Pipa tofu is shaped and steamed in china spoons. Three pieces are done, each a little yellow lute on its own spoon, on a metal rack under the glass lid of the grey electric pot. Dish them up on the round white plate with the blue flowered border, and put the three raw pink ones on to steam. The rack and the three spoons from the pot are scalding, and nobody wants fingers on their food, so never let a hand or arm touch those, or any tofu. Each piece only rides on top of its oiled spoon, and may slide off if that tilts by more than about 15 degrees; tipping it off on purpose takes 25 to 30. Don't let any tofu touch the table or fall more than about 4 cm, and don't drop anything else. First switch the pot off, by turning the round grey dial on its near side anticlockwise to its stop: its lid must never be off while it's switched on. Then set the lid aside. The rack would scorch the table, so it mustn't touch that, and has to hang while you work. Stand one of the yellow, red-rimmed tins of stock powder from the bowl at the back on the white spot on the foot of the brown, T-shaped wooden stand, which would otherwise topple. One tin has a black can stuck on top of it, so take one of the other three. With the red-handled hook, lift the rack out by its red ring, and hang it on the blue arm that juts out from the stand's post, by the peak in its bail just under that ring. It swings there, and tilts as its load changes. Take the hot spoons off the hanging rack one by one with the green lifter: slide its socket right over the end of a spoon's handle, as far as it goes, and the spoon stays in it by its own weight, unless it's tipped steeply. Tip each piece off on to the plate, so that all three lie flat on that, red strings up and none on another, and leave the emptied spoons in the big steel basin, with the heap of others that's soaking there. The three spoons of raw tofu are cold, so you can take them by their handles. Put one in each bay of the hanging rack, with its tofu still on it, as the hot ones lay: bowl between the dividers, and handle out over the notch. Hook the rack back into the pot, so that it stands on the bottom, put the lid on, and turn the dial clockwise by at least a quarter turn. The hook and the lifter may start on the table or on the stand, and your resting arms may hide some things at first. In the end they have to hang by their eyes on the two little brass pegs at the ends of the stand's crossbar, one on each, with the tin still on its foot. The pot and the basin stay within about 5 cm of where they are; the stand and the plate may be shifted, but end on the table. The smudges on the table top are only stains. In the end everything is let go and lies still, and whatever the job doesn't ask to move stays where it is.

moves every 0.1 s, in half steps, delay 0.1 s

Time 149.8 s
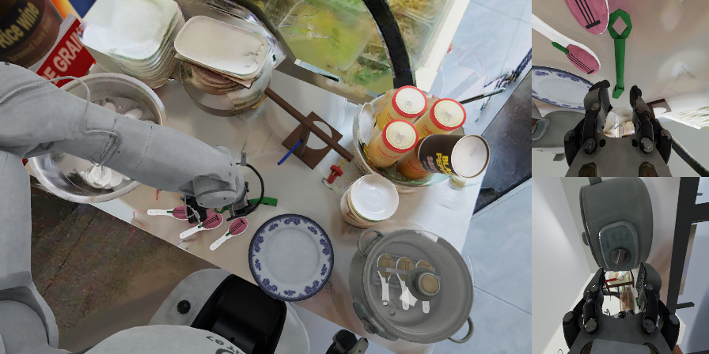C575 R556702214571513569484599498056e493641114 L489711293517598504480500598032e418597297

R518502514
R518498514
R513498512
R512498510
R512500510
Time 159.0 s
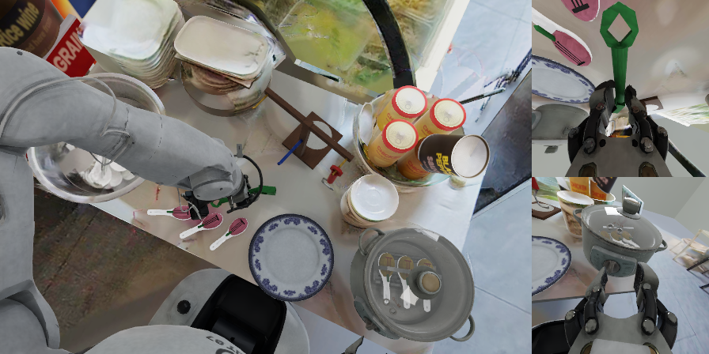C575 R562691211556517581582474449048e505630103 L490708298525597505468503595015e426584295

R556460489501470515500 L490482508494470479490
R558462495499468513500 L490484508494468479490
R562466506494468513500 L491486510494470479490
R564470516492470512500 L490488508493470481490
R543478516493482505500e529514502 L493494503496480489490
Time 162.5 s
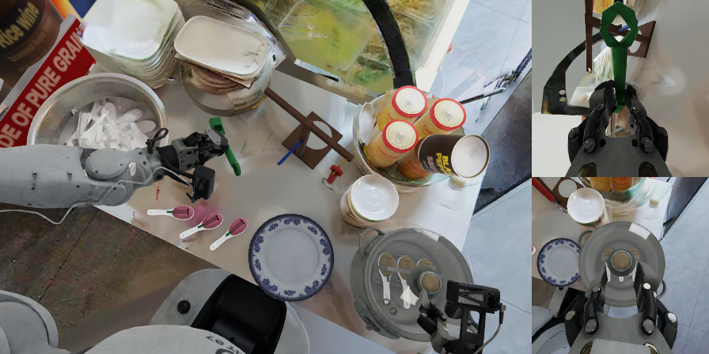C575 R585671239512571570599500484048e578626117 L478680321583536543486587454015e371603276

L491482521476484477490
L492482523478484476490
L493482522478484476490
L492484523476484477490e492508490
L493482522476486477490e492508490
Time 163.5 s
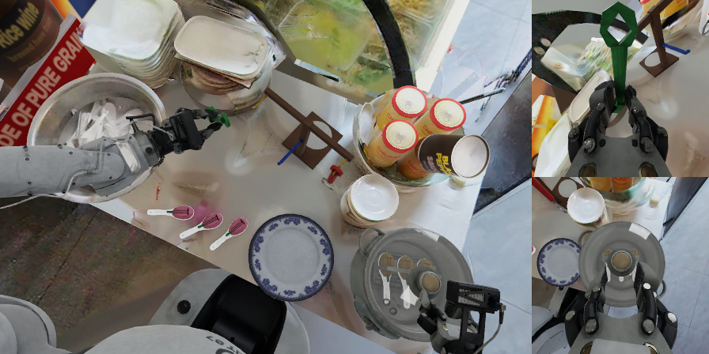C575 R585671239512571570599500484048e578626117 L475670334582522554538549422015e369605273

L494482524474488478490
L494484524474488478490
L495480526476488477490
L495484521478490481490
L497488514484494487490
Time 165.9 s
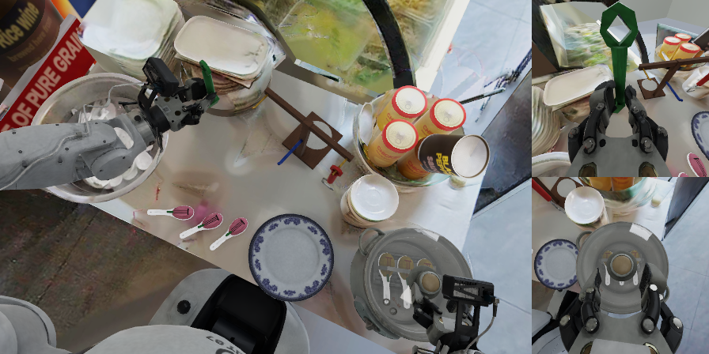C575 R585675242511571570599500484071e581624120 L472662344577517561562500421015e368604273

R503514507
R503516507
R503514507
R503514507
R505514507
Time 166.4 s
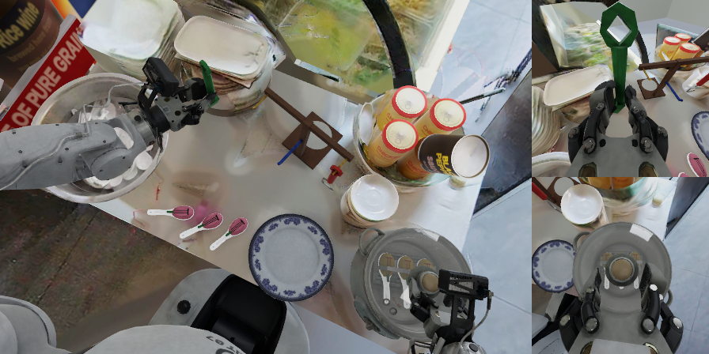C575 R585678244512570570599500484071e584622122 L472662344577517561562500421015e368604273

R503508503
R503504501
hold
hold
R502500499500502500460
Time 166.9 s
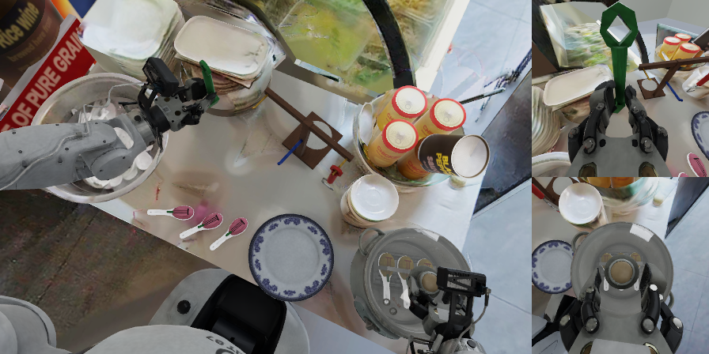C575 R585679245511571570599500484071e585622123 L472662344577517561562500421015e368604273

R502500499500502500460
R500500500500500500460
R500502500500500500460
R500502500500500500460
R500502500498500501460
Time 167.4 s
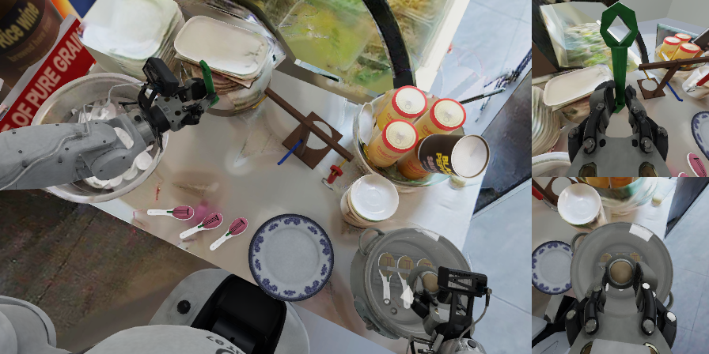C575 R586679245512570570599500483045e585622123 L472662344577517561562500421015e368604273

R499502498
hold
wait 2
R499480498 L486494508
R500458500 L470488516
R494436517504496499490 L449484528
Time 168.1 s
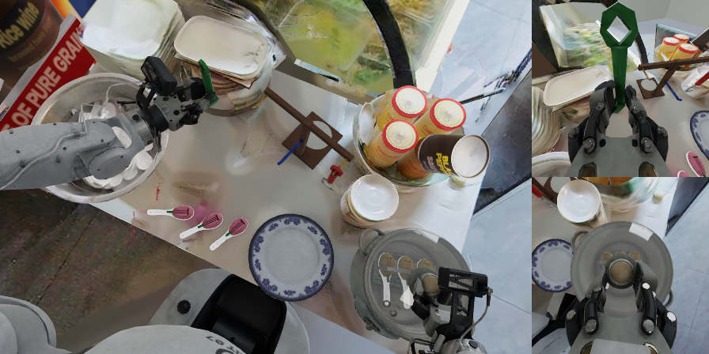C575 R586678244511572568599500483045e585621124 L471661345578517560561499421015e368604272

R486428531506492498490 L438480533
R489448526505494496490 L454484526
R481460535505492496490 L464486523
R466466550504486499490 L466488517
R461460560503482497490 L456486525
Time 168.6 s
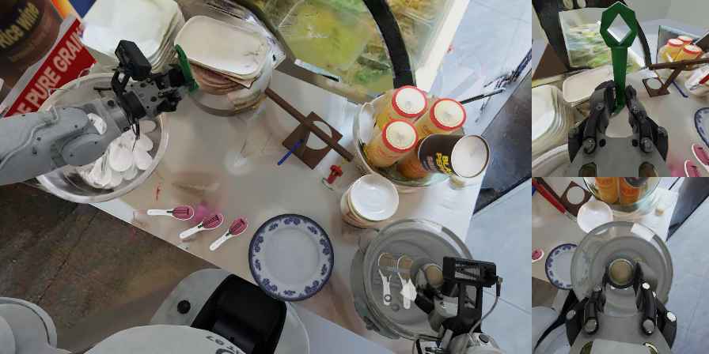C575 R581667250507572569599501489045e589617129 L460657350578517560561499421015e363603266

R480474538503490497490 L472492517
R477474535503492497490 L479494512
R463468542502490499490 L482494509
R453458550503484497490 L477492513
R475470535505490496490 L485496510
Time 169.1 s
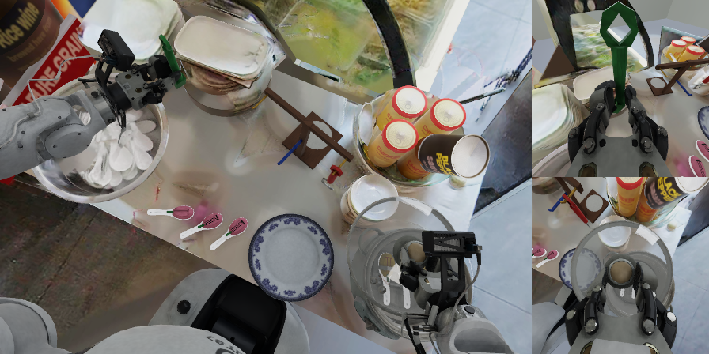C575 R571660260499572570600501500045e596604142 L454655353578517560561499421015e361602263

R469474531506492498490 L491500505
R453472533502492499490e505448552
R442464538503488497490e504440561
R465472526503492497490
R463478527504494499490
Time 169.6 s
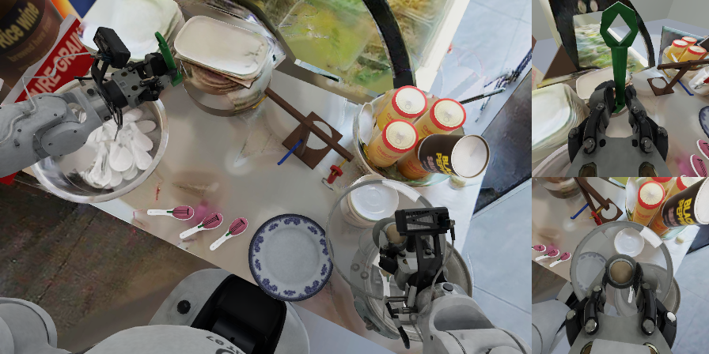C575 R559654267493571570600501509045e598592156 L452654354578517561562500421015e361602263

R448478533504492499490
R435476536504488499490
R458482525504492499490
R459488527504494499490
R446492532502494499490
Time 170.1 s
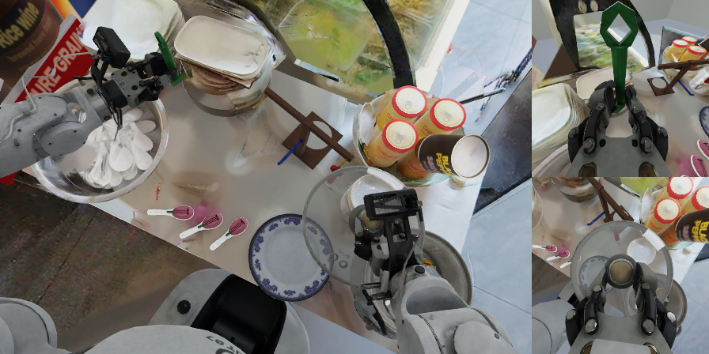C575 R548651273490571570599501514045e597586166 L452655354577517561562500421015e361602263

R431492537504490499490
R456492525504492500490
R456494525504492500490
R446494532504494499490
R430494536504490499490
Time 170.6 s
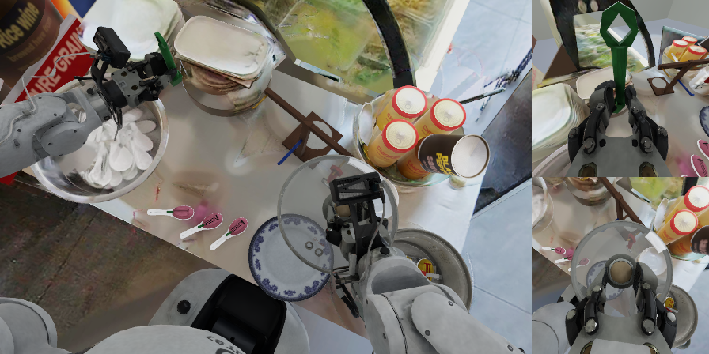C575 R535651279486571569598500520045e595582179 L452655354577517561562500421015e361602263

R454494526503492501490
R456494525503494501490
R444494532504494500490
R428494536504490500490
R454494524503494501490
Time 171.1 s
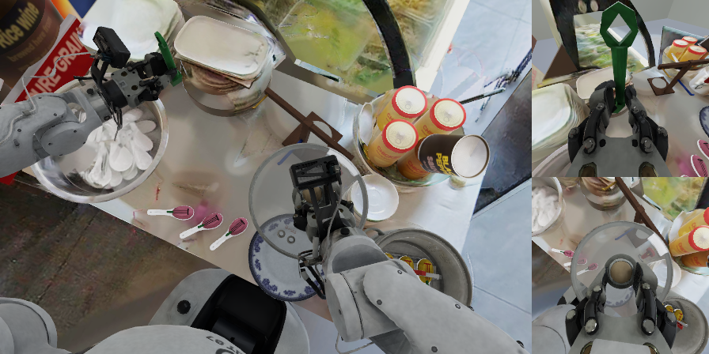C575 R519652286480570568596500527045e589581195 L452655354577517561562500421015e361602263

R454496526503494501490
R444498532504494500490
R429500534504492500490
R453498522503494501490
R455506524503494501490
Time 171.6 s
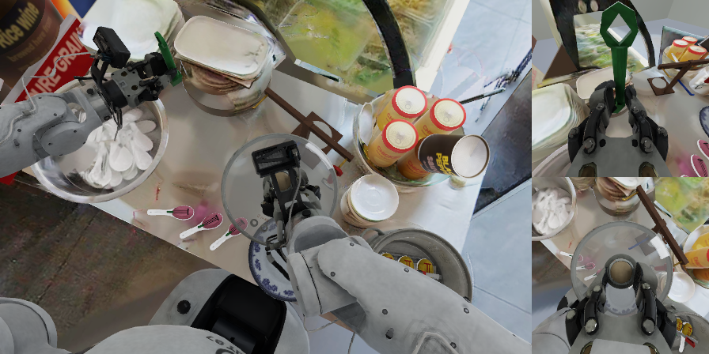C575 R506653291476570567595501533045e582581207 L452655354577517561562500421015e361602263

R445516530504494500490e459500548
R432522528504492500490e451502555
R459514520
R461516521502496499490
R451524528503496501490
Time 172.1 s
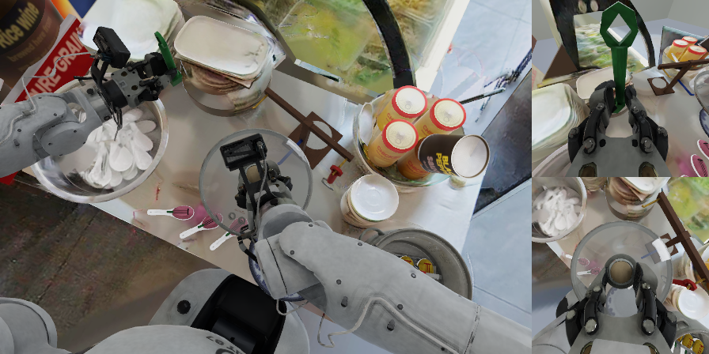C575 R495658296474570567593500537045e573583217 L452655354577517561562500421015e361602263

R438530528503492501490
R459518520
R460518524503496501490
R451528529503496501490
R441534531503492501490
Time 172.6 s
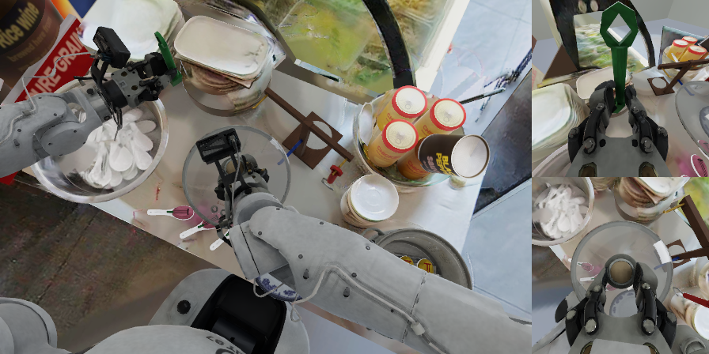C575 R483666301470570565591500541045e564588225 L452655354577517561562500421015e361602263

R461522521503494501490
R470524527504496500490e463510521
R464536533504494500490e454516524
R455546534502492499490
R471528526
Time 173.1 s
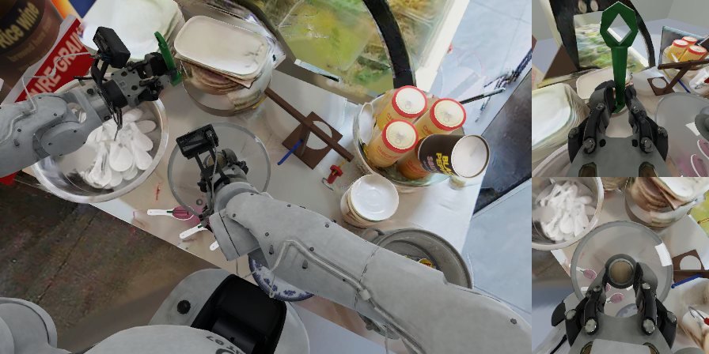C575 R473675307467570564589500546045e555593231 L452655354577517561562500421015e361602263

R487532528503496501490
R495548536503494501490
R498558539503496501490
R497536527e474516510
R500530523503498501490e475510507
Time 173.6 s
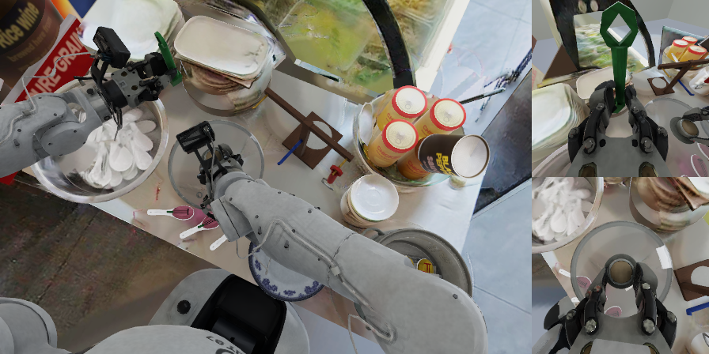C575 R471687313464569562587501550045e548601235 L452655354577517561562500421015e361602263

R502528527504494499490
R505528530
R502524521
R499516515
R499512515503498501490
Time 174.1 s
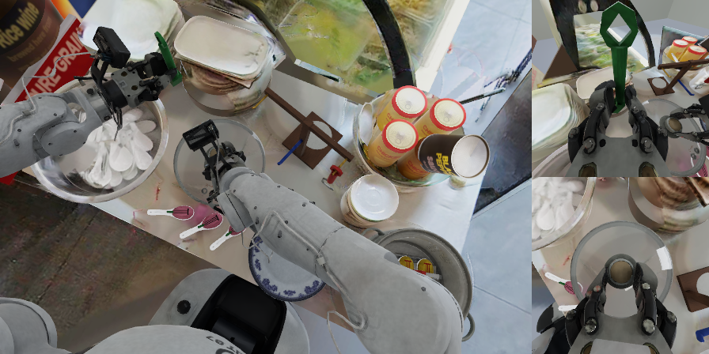C575 R471695318463570561585500552045e543605237 L452655354577517561562500421015e361602263

R498508516
R499508513e482498503
R496506512503498501490e480496503
R499504513
R502504516
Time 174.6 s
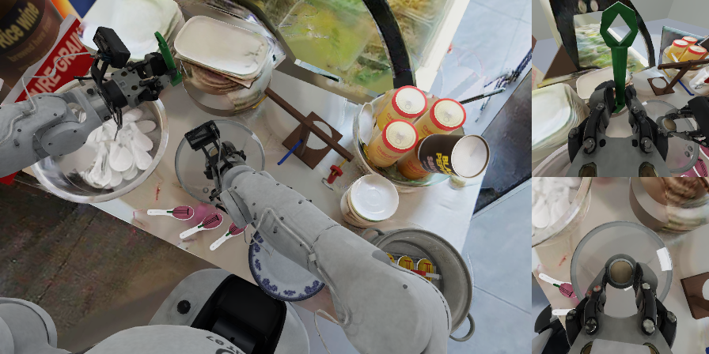C575 R471698320462569561585500553045e541607237 L452655354577517561562500421015e361602263

R498502511
R496496506
R498494505
R498494505
R498494505
R498494505
R498494505
R498494505
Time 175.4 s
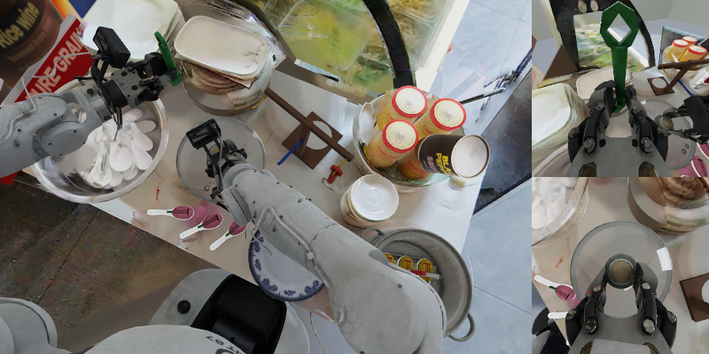C575 R472699321461569561585500553045e540608237 L452655354577517561562500421015e361602263

R499496503
R498496501
hold
R496516501
R495532504499500498490
R496538501
R496530501499500496490
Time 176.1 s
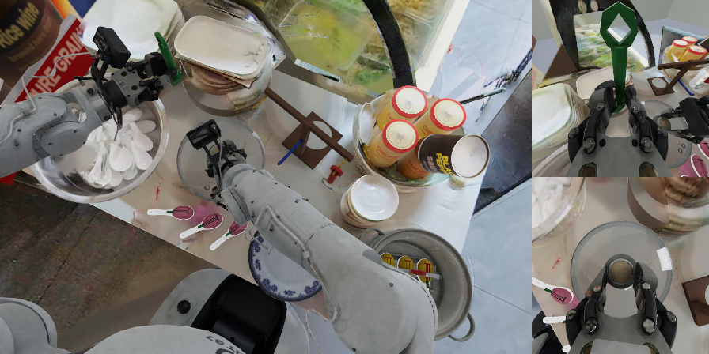C575 R471704322462569561585500553045e538611237 L452655354577517561562500421015e361602263

R498524501
R498520501
R500516500
R498514501
R498514501e485504501
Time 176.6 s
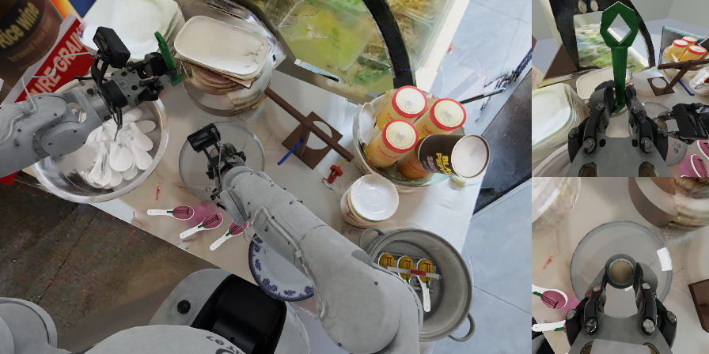C575 R471708322463570561585499553045e535615237 L452655354577517561562500421015e361602263

R500514500
R501512502
R500506500
hold
hold
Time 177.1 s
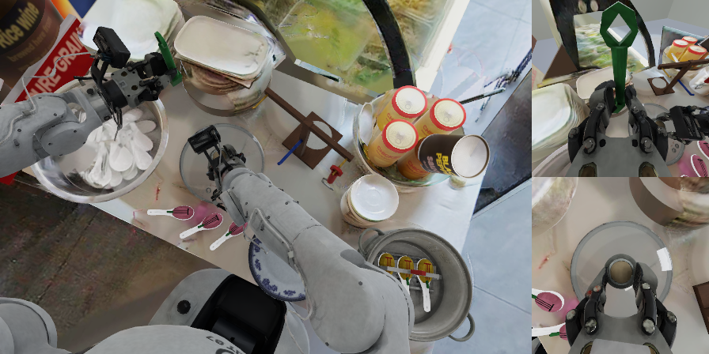C575 R470711322463570561585499553045e533615238 L452655354577517561562500421015e361602263

hold
R501500502500502500521
R501500502500502500521
R500500500500500500518
R501504497
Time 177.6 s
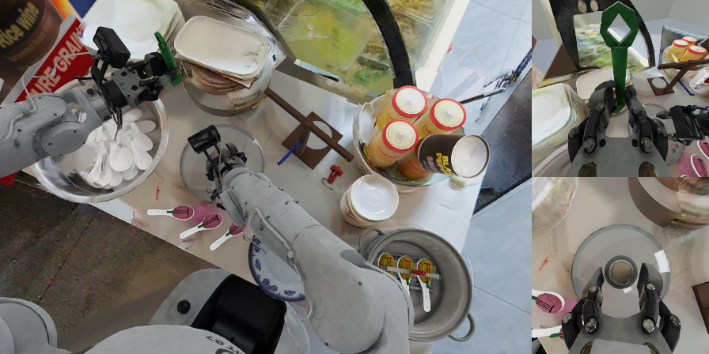C575 R470710322463569562585498553063e533615238 L452655354577517561562500421015e361602263

R501504497
R501504497
R501504497
R500504496
R500504496
R501504497
R501504497
R501504497
R501504497
R499504498
R499502498
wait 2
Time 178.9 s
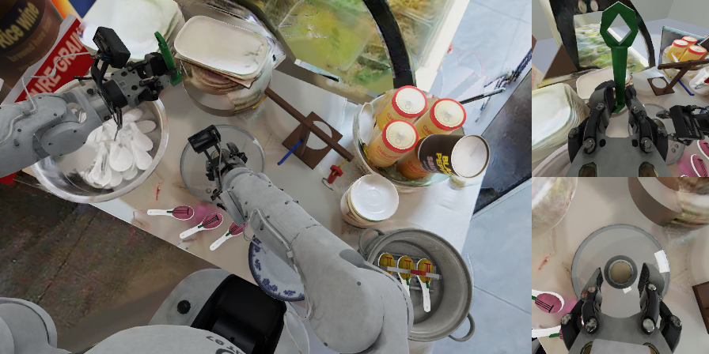C575 R471711322463570561585498553065e533613238 L452655354577517561562500421015e361602263

hold
R505478490499500498533
R510456481499500498533
R522438485500506500521
R532432490503510501500
R526444494503510501500
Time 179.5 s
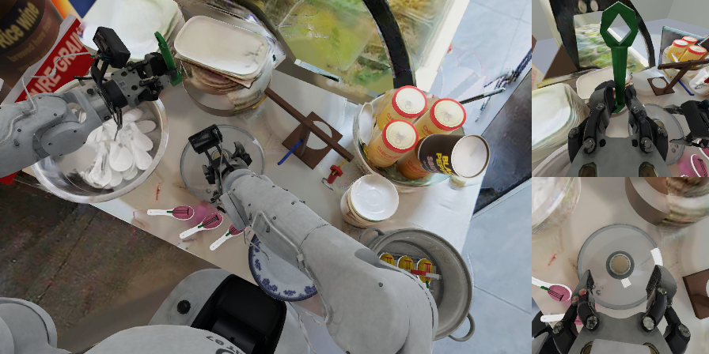C575 R474702319465570562586498550097e537606237 L452655354577517561562500421015e361602263

R534450500504516499500 L512510493
R544448502504522499500 L525522486500498500490
R545448504504522499500 L533528481500498500490
R545452504504522499500 L540536476500496500490
R546454502504524499500e534482489 L549546471499496498490
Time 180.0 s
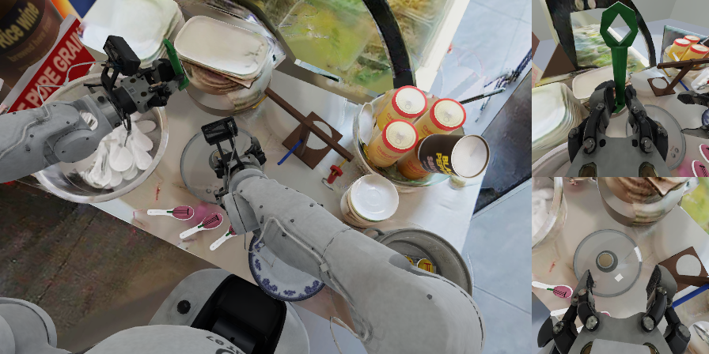C575 R485689319480569569595495532097e545596235 L457659352575516564565501424015e364603267

R548452503504524499500e534486487 L555552466497498499490
R545456500504524500500 L554552467498496501490
R549460498504524500500 L554550467500496500490
R548462497504522500500 L555552464499496498490
R530474499503514501500 L537536475
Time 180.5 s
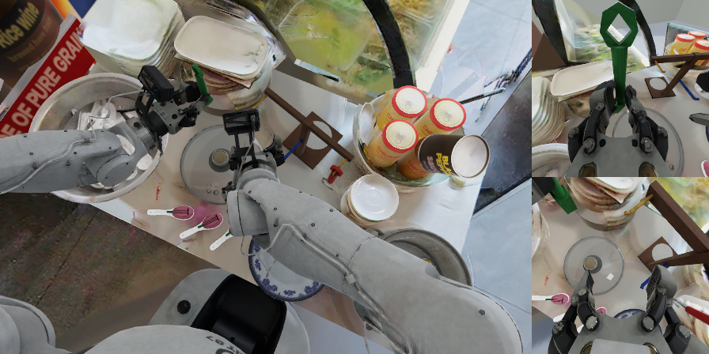C575 R497679319495567574599493512097e552592233 L469669346572515568568500427015e371606276

R530474499503514501500e503476492 L537536475498500501490
R544468498504520499500e503470490 L542542475500496500490
R556462500505522496500 L554550467499496498490
R534476500504514499500 L536534477
R534474500504516500500 L536534477498498501490e526536511
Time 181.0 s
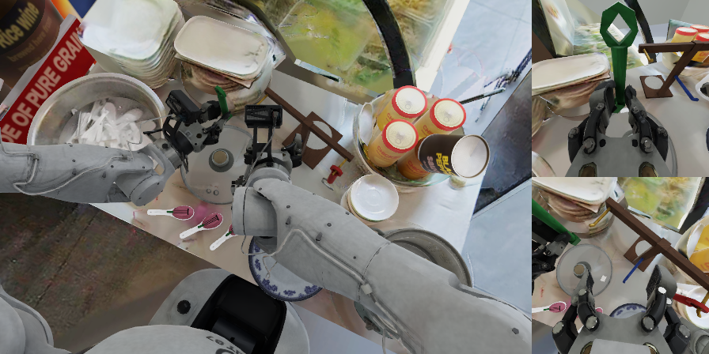C575 R508672319509565576600493495097e555587230 L480680339570515570570499429015e382614284

R548468497504522500500e500472489 L541540478500494500490e537548513
R553466499504524500500e498464488 L550546468
R559462503507524497500 L540538476500498500490
R565466501506526498500 L531530481500496500490
R554474501504524500500e503482490 L525522486
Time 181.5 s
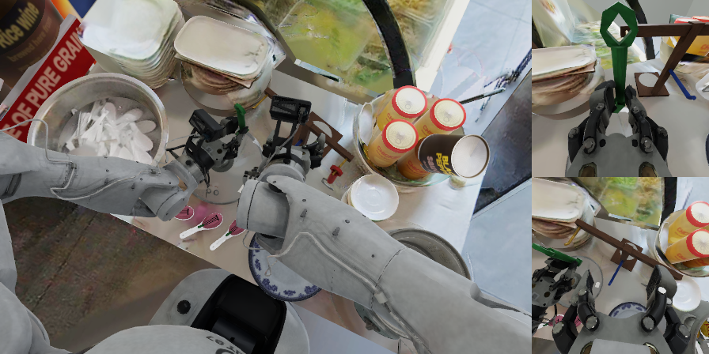C575 R523664318526562574596492472097e557583228 L489688335567514573574500432015e390622287

R555480504507524502500e496482495 L513512491
R568478510507526497500 L504504499
R563484508506524498500
R561492509504524500500
R567498508503528503500e490490502
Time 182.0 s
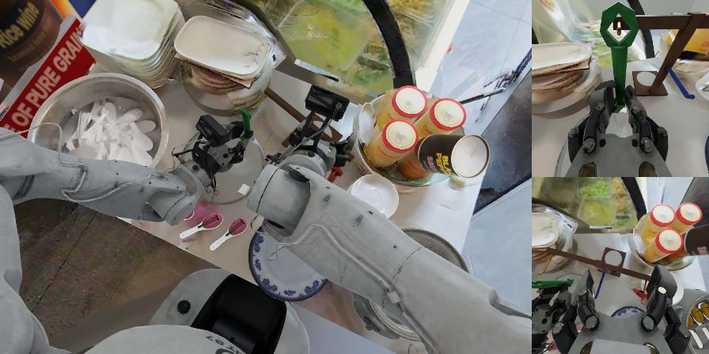C575 R537660319542559569587495452097e558582227 L491690334567515573574500432015e393624287

R562498506503524501500e484486502
R561500509504522499500
R568510510504526499500
R560516507503524501500e478504510
R558520506503524501500e470500512
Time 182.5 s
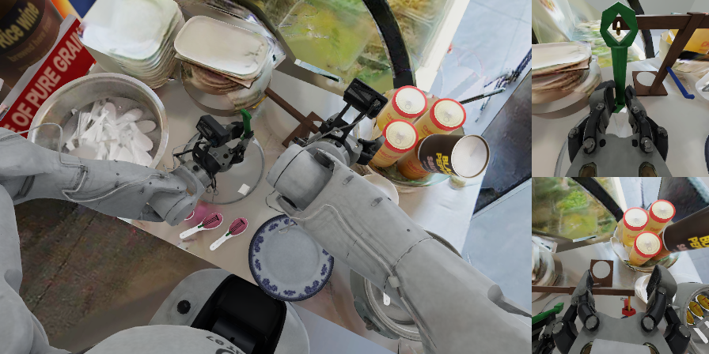C575 R553663321555559559574498433097e555583228 L491690334567514573574499432015e393625287

R568514510503526497500
R564516510504526499500
R553522505503522501500e475516514
R545520504501518502500e469508514
R543510505501514497500
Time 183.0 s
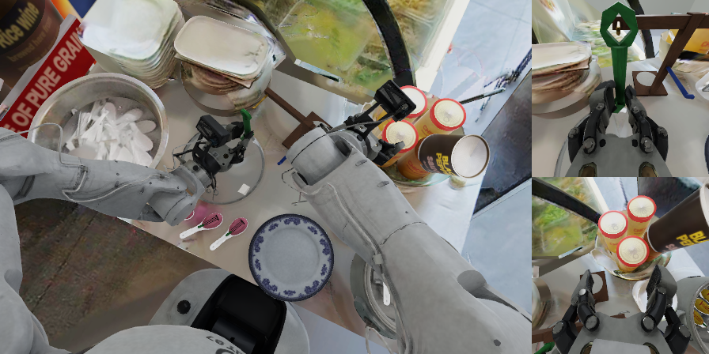C575 R567668322566558548559499419097e550586231 L491690334567514573574499432015e393625287

R534508506502512499500
R524512501500510500500
R518508502500508500500e479506508
R516508502500508500500e477504507
R517500504501506497500
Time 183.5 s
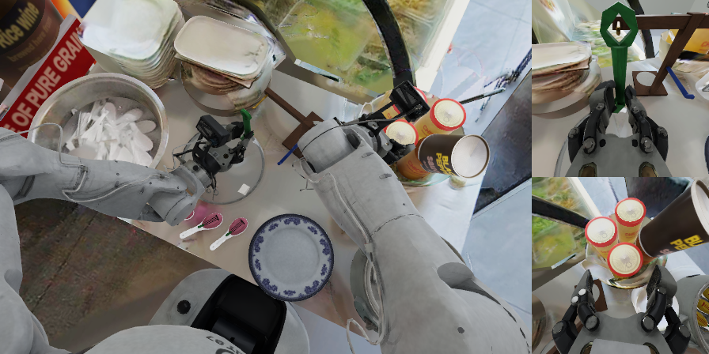C575 R573670323570558542551500414097e547589233 L491690334567514573574499432015e393625287

R516502502
R513508501500504500500
R515506501500506500500
R511504500e487504505
R503502501e486498503
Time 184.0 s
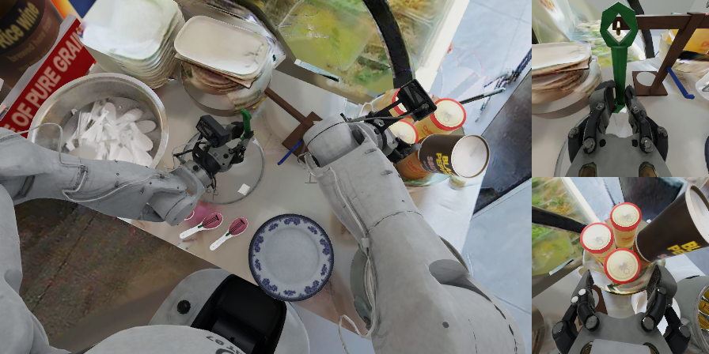C575 R577671323571558539548500412097e546590234 L491690334567514573574499432015e393625287

R501496502
R503496501
hold
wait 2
L511504511
L519508523500498500490
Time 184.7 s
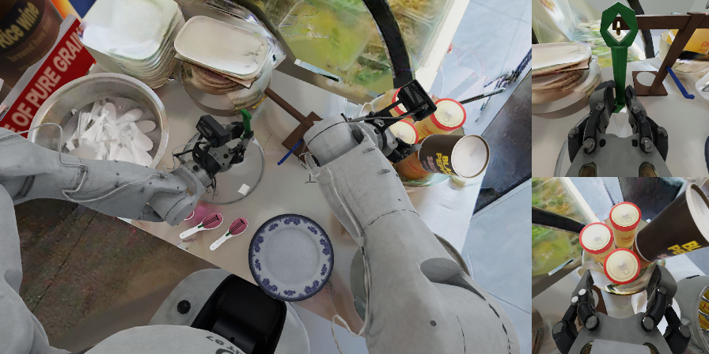C575 R577671323572558539548500412097e545590234 L492690334567515573574500432015e394625288

L525508525
L521508520
L514508514
L511506511
L510506509
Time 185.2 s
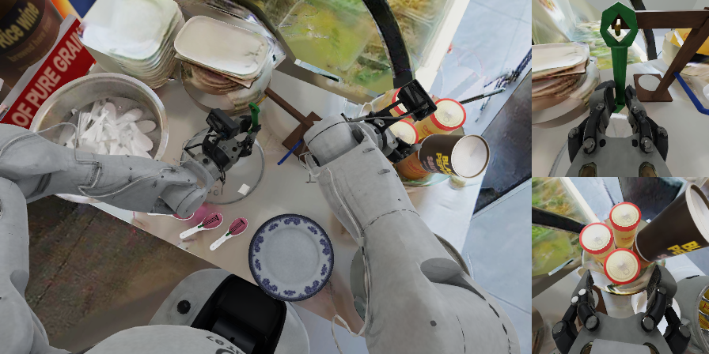C575 R577671323572558539548500412097e545590234 L496692339566514574574500433015e398627289

L511504511
L508504510
L507506508
L507508506
L506508504
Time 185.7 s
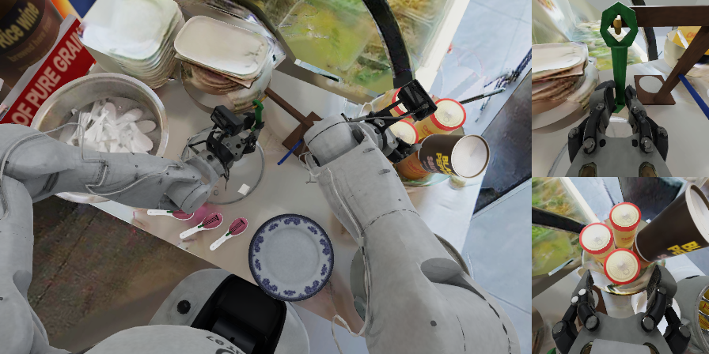C575 R577671324572558539548500412097e545590234 L498693341566514574574500433015e400628289

L503506501
hold
hold
hold
L501502497498500501523
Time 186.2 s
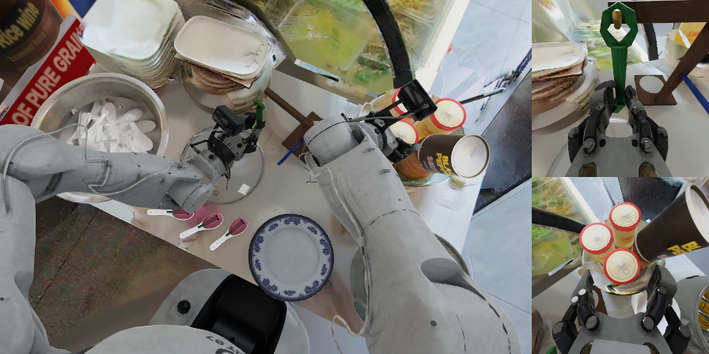C575 R577671323572558539548500412097e545590234 L498694342566514574574500433015e401628289

L501500497498500501523
L500500500500500500519
hold
hold
hold
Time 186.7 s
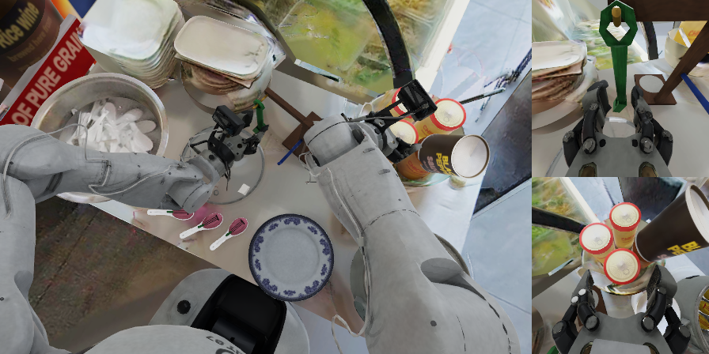C575 R577671323572558539548500412097e545590234 L498694342566515574574500433038e401628289

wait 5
R500500500500494500500 L484496480500500500507
R500500500500486500500 L469492463500500500507
R502502495500480500500 L481480450496500501505
R502502495500476500500 L502466444
R503502492498482501500 L534454455496500501500
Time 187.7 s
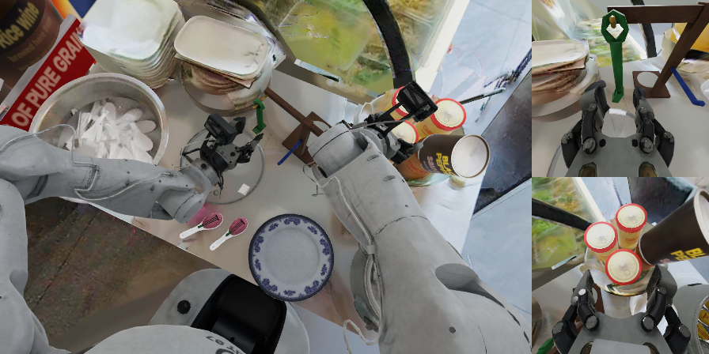C575 R577671324565557550560501420097e548586232 L495690333566516574574499433044e397626289

R504500494498490501500 L551458472
R501500497498492501500 L564452477498502501500
L541468484
L539476485497502499500e517506504
L543486483
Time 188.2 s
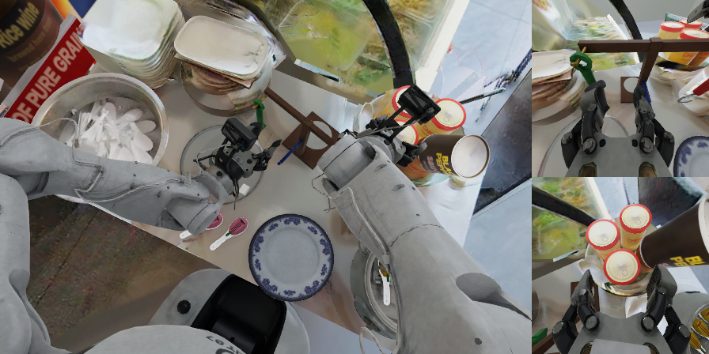C575 R577671323562557553565500424097e550583230 L506682327566519573575500433045e401625290

L547486478498500501500
L536492482
L527490487
L522494491
L519498495
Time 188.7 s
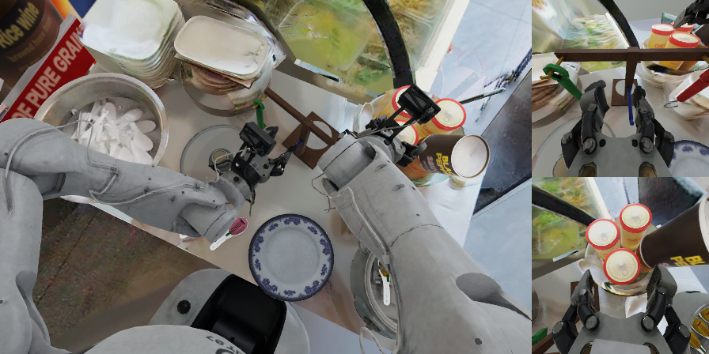C575 R577671323562558553565500424097e550583230 L514680323566520573574499433045e406627291

L515500494
L511502496499500503500
L513502495
L514498497
L512498498
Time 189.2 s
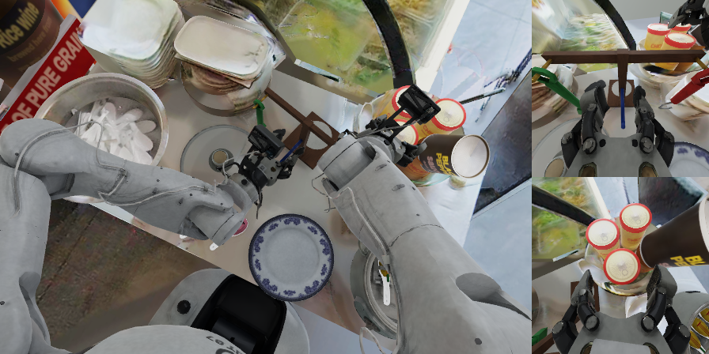C575 R577671323562558553565500424097e550583230 L518680322566521573574500433045e410628292

L506500500
hold
hold
hold
L509504513
L520508524
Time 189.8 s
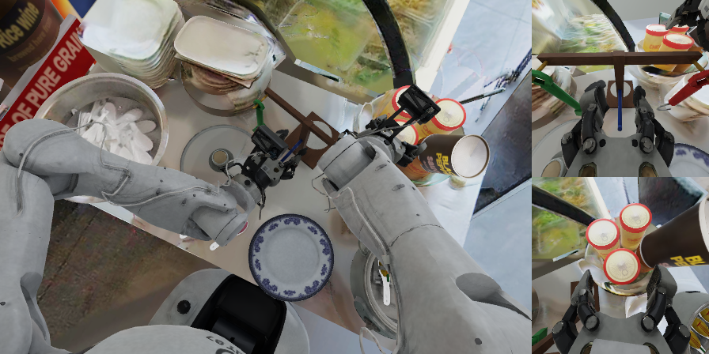C575 R577671323562558553565500424097e550583230 L520681322566521573574500433045e411628292

L517502521
L514500520
L516502520
L515502518
L512502515
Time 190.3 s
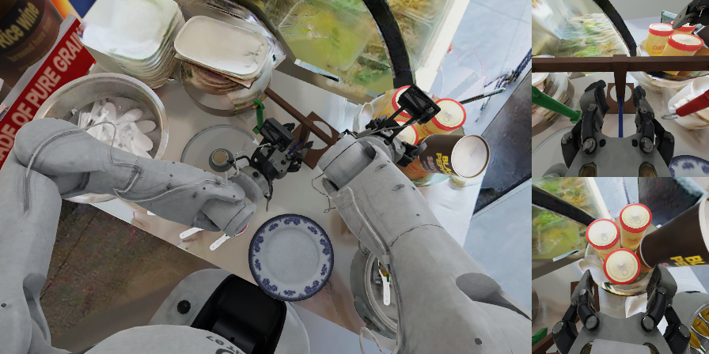C575 R577671323562558553565500424097e550583230 L524682327565521573574500433045e415629292

L511500513
L511500513
L511500513
L511500511
L508498510
